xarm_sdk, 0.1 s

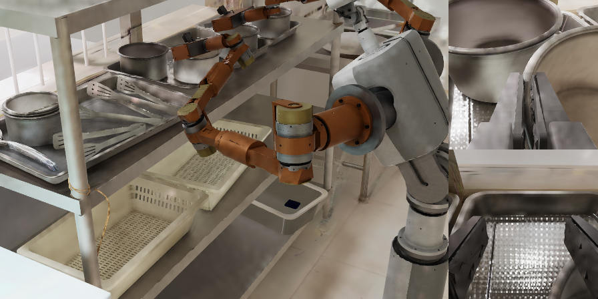R 966 -384 133, 95 -5 -31, -4 -100 4, 40. L 907 -100 113, 90 -24 -37, -26 -97 1, 2. Base. Camera -275 1498 771, 47 -75 -46, -85 -53 0
right.set_servo_cartesian([965.8, -384.3, 133.1, 172.6, -71.9, 4.5])
right.set_gripper_position(405)
left.set_servo_cartesian([907.4, -100.4, 113.2, 178.3, -68.3, -13.2])
left.set_gripper_position(24)
base.move(0.0, 0.0, 0.0)

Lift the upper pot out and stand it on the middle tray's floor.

right.set_servo_cartesian([965.8, -384.1, 133.2, 172.7, -71.9, 4.5])
left.set_servo_cartesian([906.9, -101.1, 111.3, 179.8, -68.1, -15.2])
left.set_gripper_position(243)
